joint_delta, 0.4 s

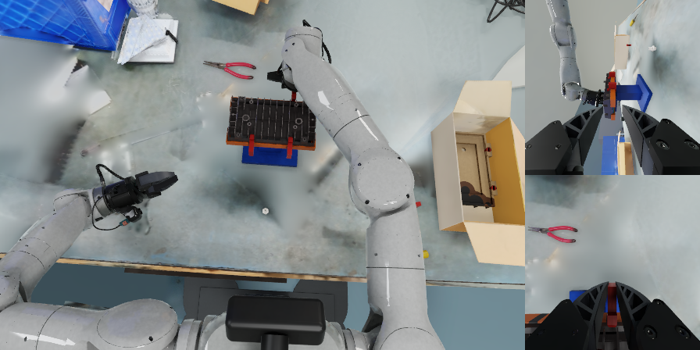R joints 2 -90 -11 -30 155 53 -59, 636 -43 171, 31 -1 -95, -3 -100 0, 12. L joints 56 -7 -13 -83 59 -42 67, 365 268 161, 40 -92 0, 0 0 -100, 40. Camera 99 18 1038, 31 2 -95, 5 -100 0

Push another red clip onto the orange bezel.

R509548507401523456466488 L500500500500500500500501
